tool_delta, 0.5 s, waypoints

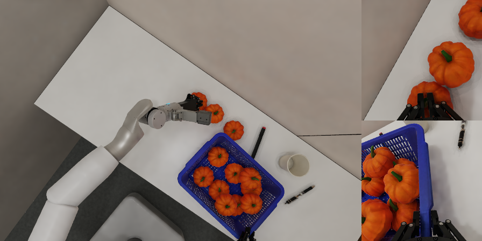R 257 920 -340, 34 59 73, 68 38 -63, 17. L 79 948 144, 66 69 29, 0 39 -92, 6. Camera 1012, 0 100 8, 100 0 0

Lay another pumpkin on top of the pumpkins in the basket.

R500500500500500500483 L522489476500500499494
